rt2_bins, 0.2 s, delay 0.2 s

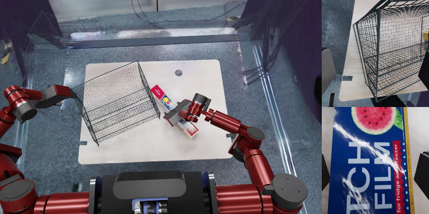R 476 -105 39, 48 23 -85, 59 -80 12, 78. L 469 388 251, 28 -33 -90, 19 -90 39, 77. Camera 6 -28 1291, 36 -1 -93, -4 -100 -1

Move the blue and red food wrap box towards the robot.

0 127 128 128 129 128 128 3 128 128 128 128 128 128 2
